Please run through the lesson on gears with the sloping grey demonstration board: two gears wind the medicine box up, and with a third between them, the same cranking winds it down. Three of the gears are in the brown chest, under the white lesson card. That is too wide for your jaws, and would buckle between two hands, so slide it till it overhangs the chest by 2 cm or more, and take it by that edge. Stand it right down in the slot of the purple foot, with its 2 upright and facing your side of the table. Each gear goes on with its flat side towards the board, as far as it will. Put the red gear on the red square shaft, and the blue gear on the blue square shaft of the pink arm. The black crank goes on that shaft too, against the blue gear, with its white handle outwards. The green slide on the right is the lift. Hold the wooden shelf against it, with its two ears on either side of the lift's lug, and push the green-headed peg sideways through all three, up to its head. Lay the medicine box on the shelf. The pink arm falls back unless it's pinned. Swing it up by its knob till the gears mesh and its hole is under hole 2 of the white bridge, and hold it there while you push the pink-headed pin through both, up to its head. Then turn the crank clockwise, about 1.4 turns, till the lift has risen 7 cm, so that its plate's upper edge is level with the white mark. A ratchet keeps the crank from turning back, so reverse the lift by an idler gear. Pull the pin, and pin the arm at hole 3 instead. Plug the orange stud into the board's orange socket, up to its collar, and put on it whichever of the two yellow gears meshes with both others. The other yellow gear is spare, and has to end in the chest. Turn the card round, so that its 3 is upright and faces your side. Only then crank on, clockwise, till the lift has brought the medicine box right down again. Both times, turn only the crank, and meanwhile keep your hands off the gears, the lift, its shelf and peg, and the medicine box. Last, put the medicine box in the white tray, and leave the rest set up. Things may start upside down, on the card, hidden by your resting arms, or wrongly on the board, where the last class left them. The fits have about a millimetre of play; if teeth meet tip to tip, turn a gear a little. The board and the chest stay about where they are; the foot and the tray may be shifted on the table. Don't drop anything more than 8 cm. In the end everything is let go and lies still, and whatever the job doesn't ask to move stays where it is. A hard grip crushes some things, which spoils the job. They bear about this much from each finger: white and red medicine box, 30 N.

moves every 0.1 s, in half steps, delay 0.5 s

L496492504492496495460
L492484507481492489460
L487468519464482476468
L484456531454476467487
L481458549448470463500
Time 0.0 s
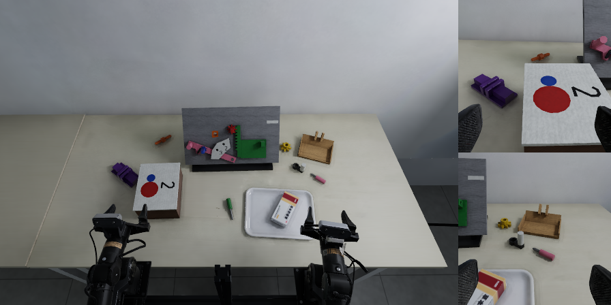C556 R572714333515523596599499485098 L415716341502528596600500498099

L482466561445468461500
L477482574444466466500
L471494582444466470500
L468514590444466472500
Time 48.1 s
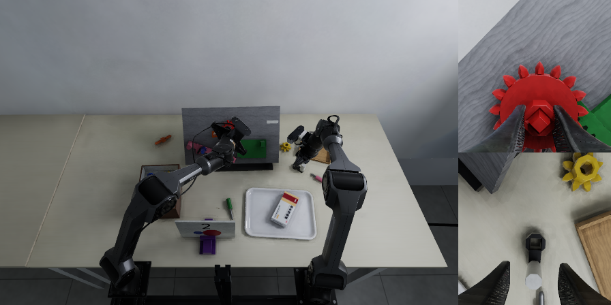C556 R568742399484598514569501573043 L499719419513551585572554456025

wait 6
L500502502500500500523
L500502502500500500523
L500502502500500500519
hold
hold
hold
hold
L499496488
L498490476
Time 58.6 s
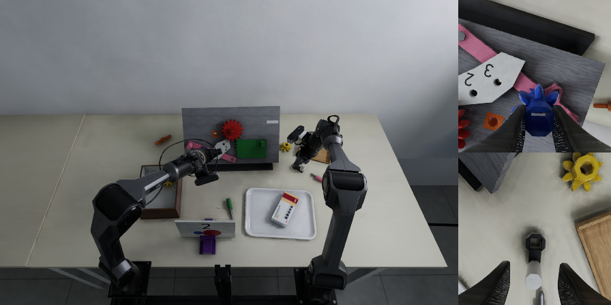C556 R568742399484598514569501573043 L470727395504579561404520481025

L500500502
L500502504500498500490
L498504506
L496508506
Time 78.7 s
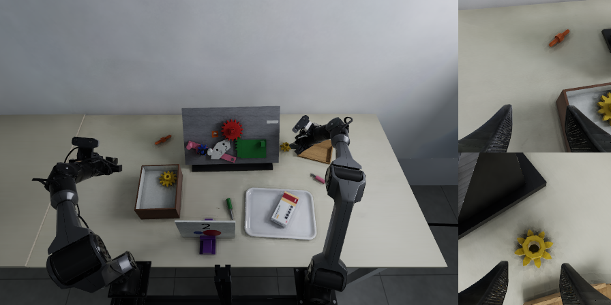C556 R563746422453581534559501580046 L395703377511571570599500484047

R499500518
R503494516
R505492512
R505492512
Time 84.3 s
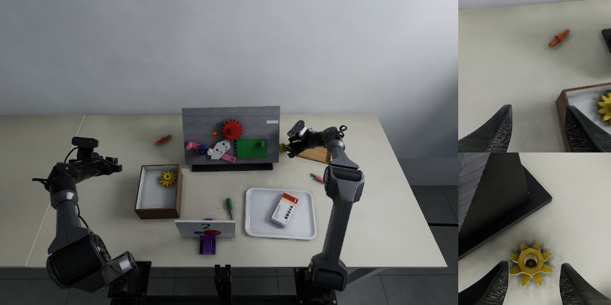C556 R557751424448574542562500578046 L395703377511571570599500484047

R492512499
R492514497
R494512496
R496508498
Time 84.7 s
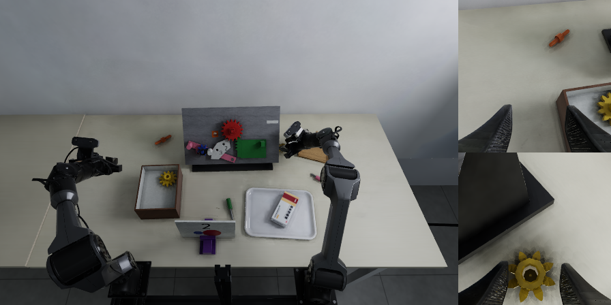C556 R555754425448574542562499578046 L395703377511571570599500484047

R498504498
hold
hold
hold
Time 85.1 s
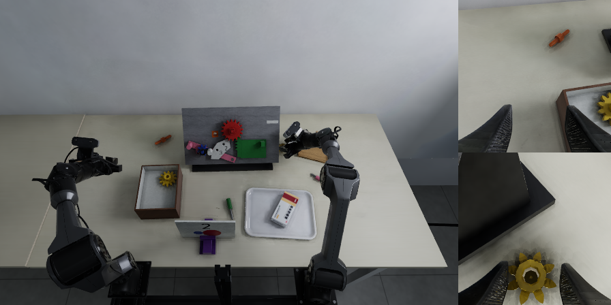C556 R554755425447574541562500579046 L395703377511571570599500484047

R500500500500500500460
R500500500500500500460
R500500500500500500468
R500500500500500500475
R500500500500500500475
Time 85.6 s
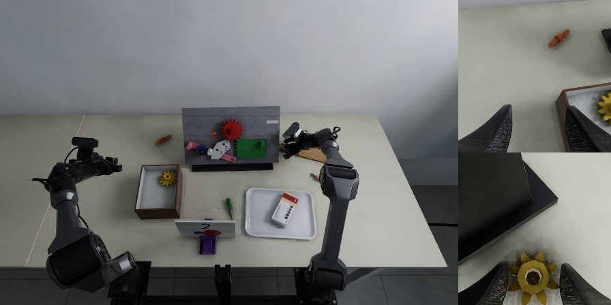C556 R554755425447574541562500579046 L395703377511571570599500484047

R500500500500500500475
R500490498
R498478498
R505446492498504498490
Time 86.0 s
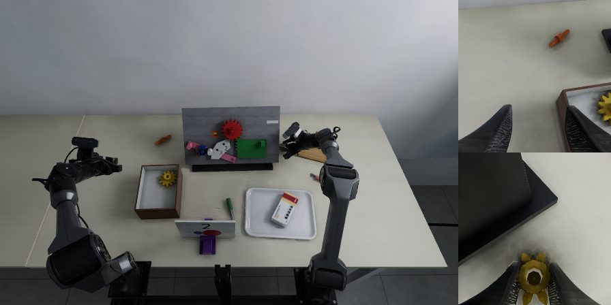C556 R554755425447574541562500579026 L395703377511571570599500484047

R511414485498510494490
R522380469495524490490
R527364454493536486490
R508360441493542492490
R488362439496542498490
R446378437497528508490
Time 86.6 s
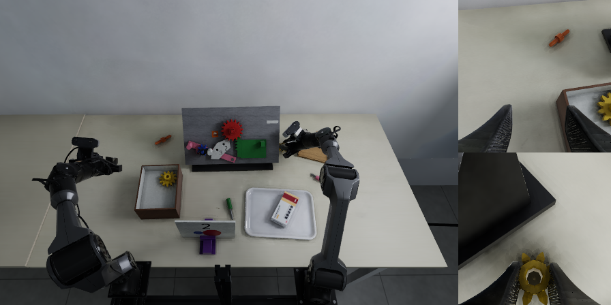C556 R555750425449575542564501576026 L395703377511571570599500484047

R416394437497516514490
R384418445499500514490
R368436448499488514490
R357454453499478512490
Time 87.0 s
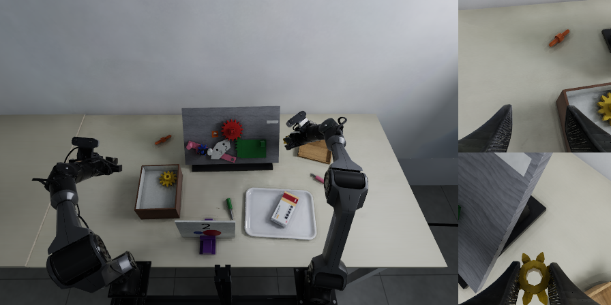C556 R556730418460578547577501564026 L395703377511571570599500484047

R351466456499472510490
R347476456499468510490
R345478458503464508490
R345488458502462506490
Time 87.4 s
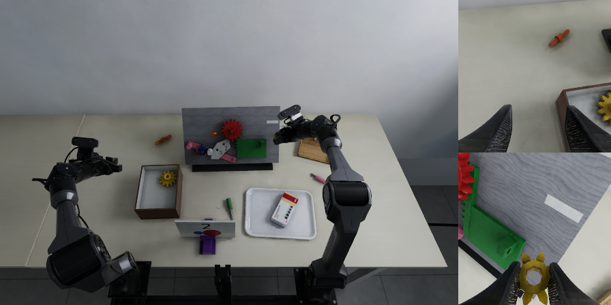C556 R541713409458576550582508557026 L395703377511571570599500484047

R347500456502462502490
R350510450502460500490
R352514443504460498490
R356518437506458498490
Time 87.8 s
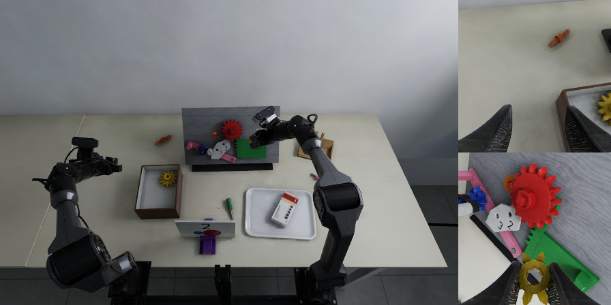C556 R516709402446573542571513569026 L395703377511571570599500484047

R359522433506458498490
R363526427508458495490
R367530422508458495490
R372532416510460495490
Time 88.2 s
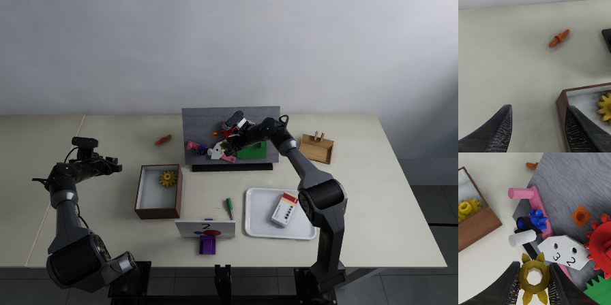C556 R490709395437572530554513583026 L395703377511571570599500484047

R378536412512460493490
R384540407514460493490
R388542407514460495490
R409548422514466495490
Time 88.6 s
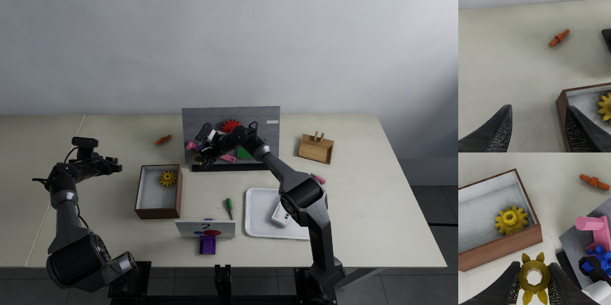C556 R465713383433572516534511593026 L395703377511571570599500484047

R428552437512472497490
R460546467510484497490
R484536495508492499490
R497518508506498502490
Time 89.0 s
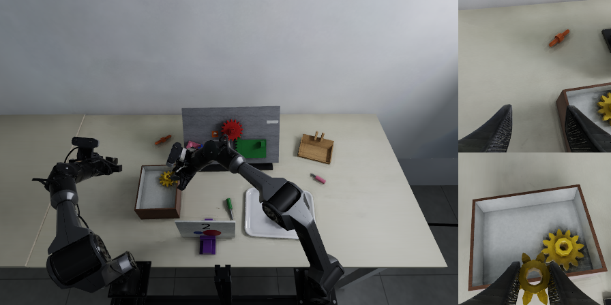C556 R444720367432573504512507599026 L395703377511571570599500484047

R501508510
R503504508
R503502508
R504502506
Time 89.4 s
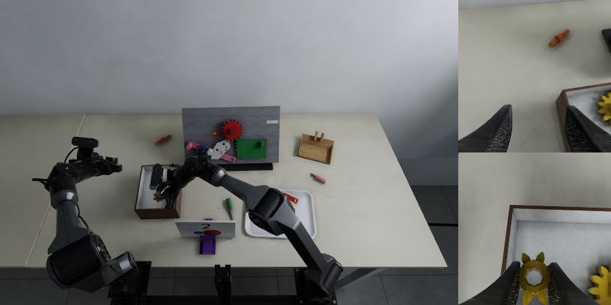C556 R432729355434575496497503600026 L395703377511571570599500484047

R505502508
R504502506
R502500506
R502500504
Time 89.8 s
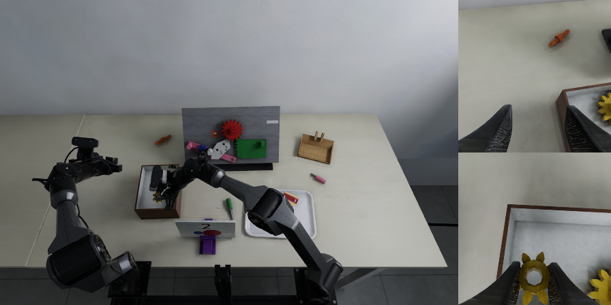C556 R432730356433574497496501600026 L395703377511571570599500484047

hold
hold
hold
hold
R500502504
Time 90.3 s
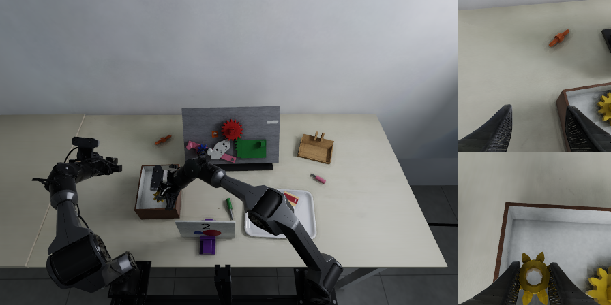C556 R432730356433574497496501600026 L395703377511571570599500484047

R502506506500502500490
R503516508
R502526506500502502490
R500534504
R500540502
R498540500
R498540500
R498536500
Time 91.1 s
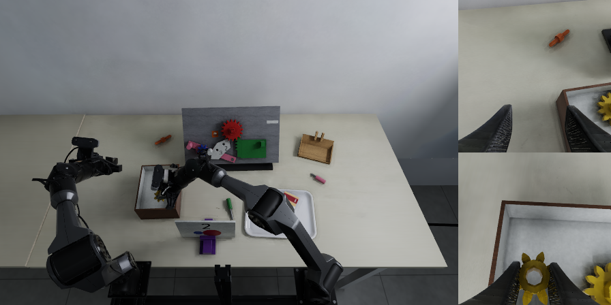C556 R433731357433574498497500600026 L395703377511571570599500484047

R498534498
R500526498
R500518498
R500510498
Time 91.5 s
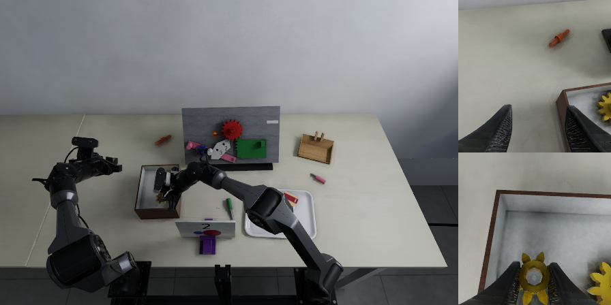C556 R433737358432573498498500600026 L395703377511571570599500484047

R498506498
R500506498
R500506498
R500504498
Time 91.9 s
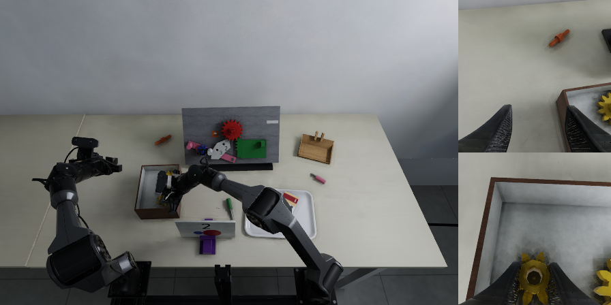C556 R433742358432573498498500600026 L395703377511571570599500484047

hold
hold
R500502498500500498514
R500502498500500498514
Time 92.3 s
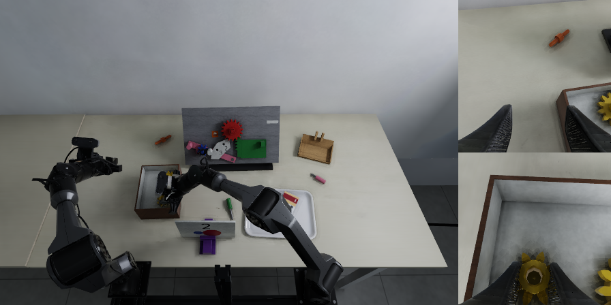C556 R433742358432573498498500600026 L395703377511571570599500484047

R500502498500500500512
hold
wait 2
R506490498
R514480497500498500500
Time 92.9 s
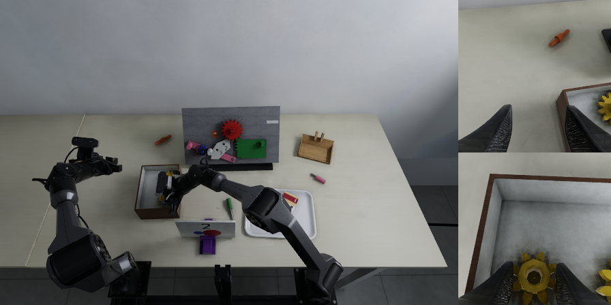C556 R433743358432573498498501600038 L395703377511571570599500484047

R538458502500500500500
R561438508500502500500
R590434530498514498500
R607440549496526498500
R626456564494536494500
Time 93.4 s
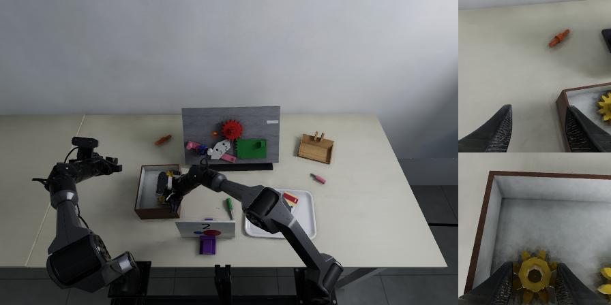C556 R433743358433574498498501600038 L395703377511571570599500484047

R637468571492542493500
R645474575492546493500
R649478577490548493500
R651480572490550493500
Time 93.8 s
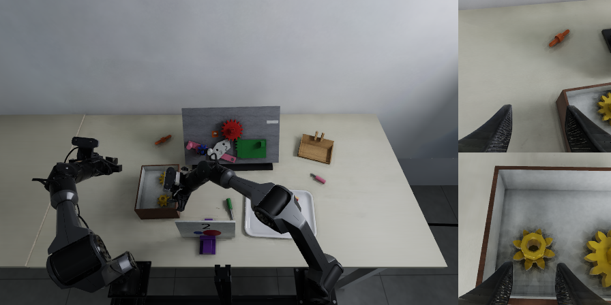C556 R443736359433575500502502600038 L395703377511571570599500484047

R651482568490550493500
R652484562490548493500
R652486562489548491500
R654490558489548491500
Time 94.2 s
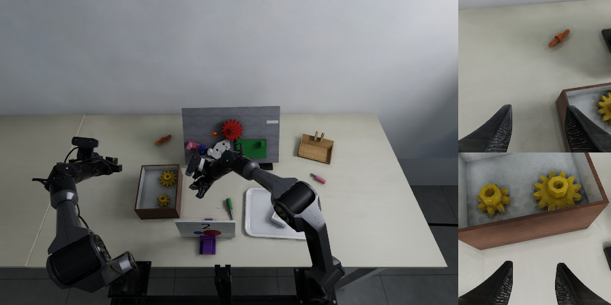C556 R465732370438578510525507597038 L395703377511571570599500484047

R654494556487548491500
R656498552487550491500
R658500550487550491500
R658498550487550491500
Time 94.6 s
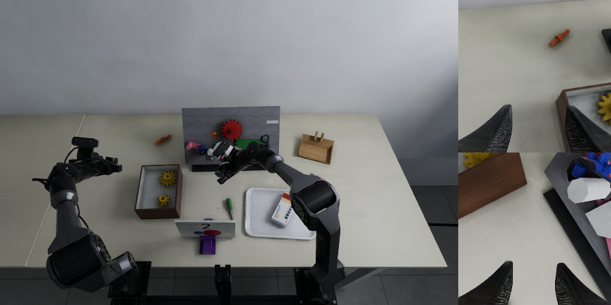C556 R490730382446581522551511585038 L395703377511571570599500484047

R658498550489550491500
R658502550489550491500
R657512548487550491500
R659520544485550491500
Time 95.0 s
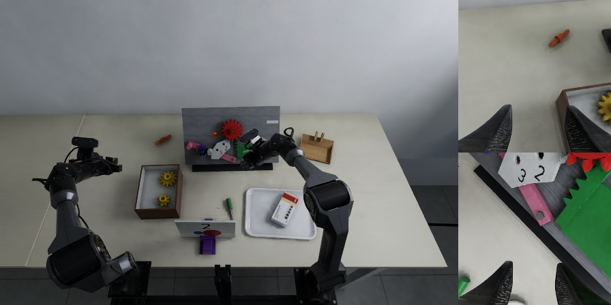C556 R518732393460586530576513564038 L395703377511571570599500484047

R659522542485550491500
R661522540487550491500
R661524536487552491500
R661526534487552491500
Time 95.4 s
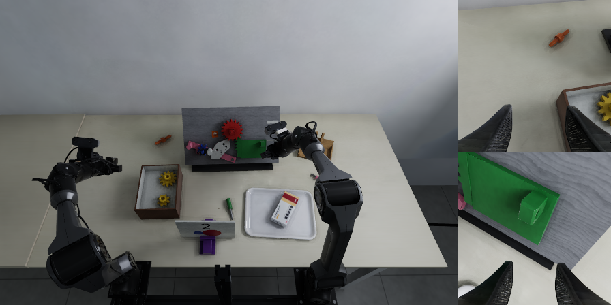C556 R540731400471589535590512542038 L395703377511571570599500484047

R660528532485552491500
R660532526485552491500
R658534522485550491500
R629530514487542491500
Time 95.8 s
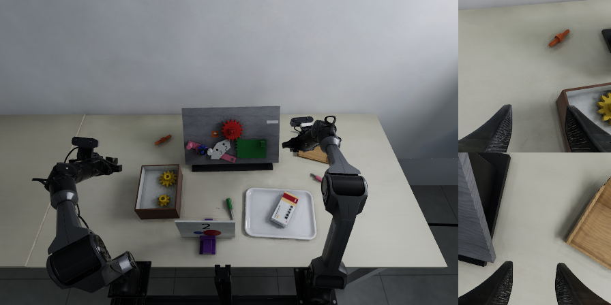C556 R566735408485593534598510515038 L395703377511571570599500484047

R601524506490532493500
R558512500494518496500
R528502498496510498500
R512496497
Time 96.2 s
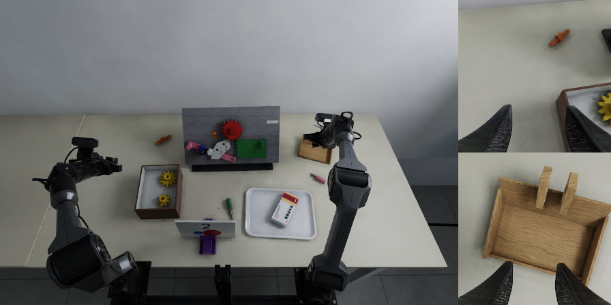C556 R591741414499595530599506485038 L395703377511571570599500484047

R508494497
R508496497
R506496498
R504498498
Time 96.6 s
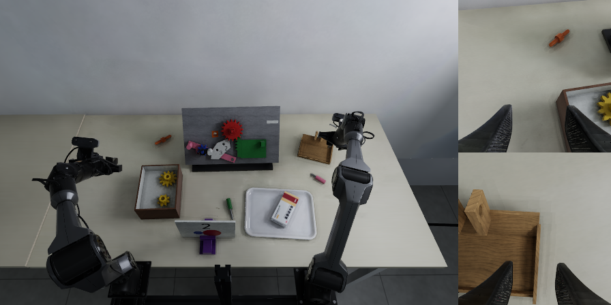C556 R606745415506597525595502469038 L395703377511571570599500484047

hold
hold
hold
hold
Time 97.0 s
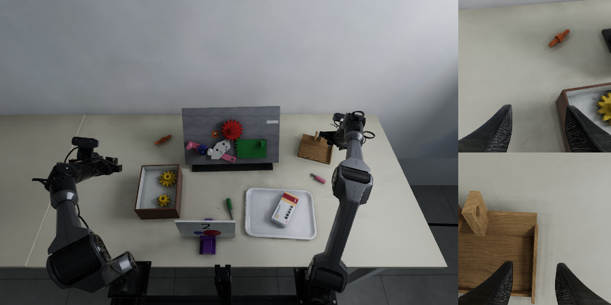C556 R606745415507597524595501468038 L395703377511571570599500484047

R500510506502500500487
R501520510502498500487
R501540518502498500493
R502556524
R504556524
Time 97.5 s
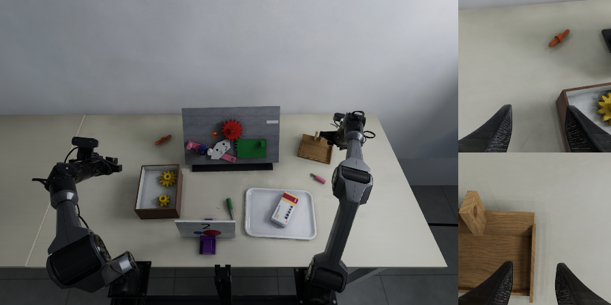C556 R607745415507597524595501468038 L395703377511571570599500484047

R503552522
R503532518
R503518516
R501506512
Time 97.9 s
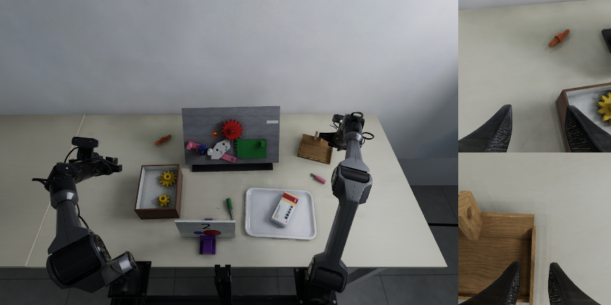C556 R607750416507597523595501468026 L395703377511571570599500484047

R501500510
R501498508
R501498508
R500498506
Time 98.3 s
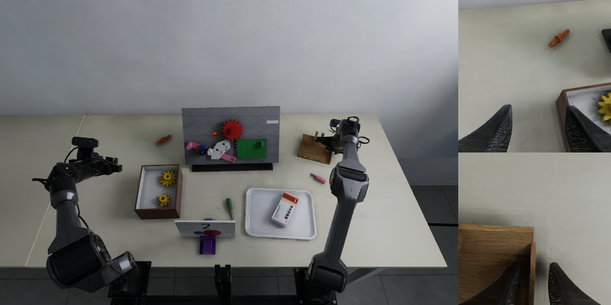C556 R607758418507597523595501468026 L395703377511571570599500484047

R500498506
hold
hold
hold
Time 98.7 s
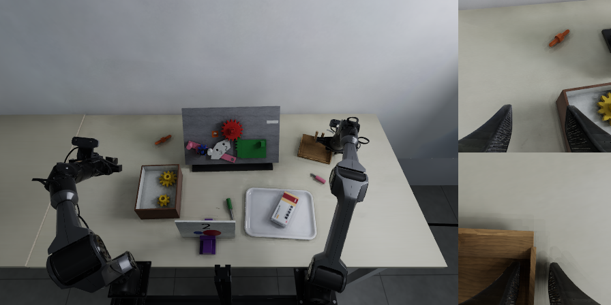C556 R608758418507597523595501468026 L395703377511571570599500484047

R498500500500500500474 L500500500500500500475
R498500500500500500474 L500500500500500500475
R498500500500500500487 L500500500500500500487
hold
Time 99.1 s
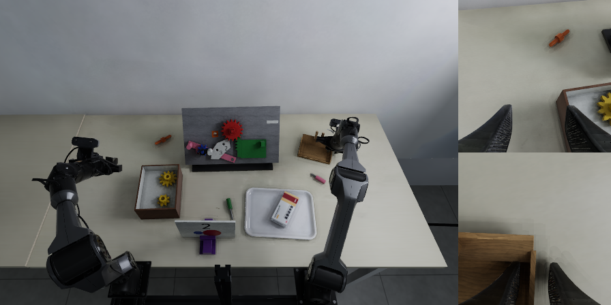C556 R608758419507597525595501468026 L395703377511571570599500484047

hold
hold
hold
R498490498 L511490485502500502500
